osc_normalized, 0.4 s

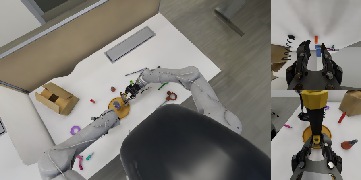R 407 -50 89, -11 96 -25, 99 12 -1, 23. L 340 206 46, 8 48 -87, -99 15 -1, 32. Camera 189 17 1007, 24 -18 -95, -61 -79 0

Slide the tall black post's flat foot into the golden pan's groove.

[0.002, -0.002, 0.001, 0.000, 0.000, 0.000, 0.40, 0.000, 0.000, 0.000, 0.000, 0.000, 0.000, 0.48]
